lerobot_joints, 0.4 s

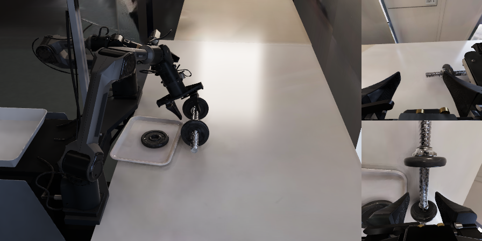R joints 71 124 -98 -27 62 -12, 247 108 79, 44 -4 -90, 90 6 44, 62. L joints 1 5 2 -5 20 4, 180 300 159, 93 3 -36, 2 -100 -4, 100. Camera 327 -1155 841, -7 84 -53, 100 8 0
{"right_j1.pos": 70.7, "right_j2.pos": 124.3, "right_j3.pos": -98.5, "right_j4.pos": -27.1, "right_j5.pos": 61.7, "right_j6.pos": -11.6, "right_grip.pos": 62, "left_j1.pos": 1.2, "left_j2.pos": 4.7, "left_j3.pos": 1.5, "left_j4.pos": -4.5, "left_j5.pos": 20.1, "left_j6.pos": 3.5, "left_grip.pos": 100}

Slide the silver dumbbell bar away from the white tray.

{"right_j1.pos": 68.7, "right_j2.pos": 127.7, "right_j3.pos": -98.4, "right_j4.pos": -28.3, "right_j5.pos": 56.7, "right_j6.pos": -10.0, "right_grip.pos": 62, "left_j1.pos": 1.2, "left_j2.pos": 4.7, "left_j3.pos": 1.5, "left_j4.pos": -4.5, "left_j5.pos": 20.1, "left_j6.pos": 3.5, "left_grip.pos": 100}
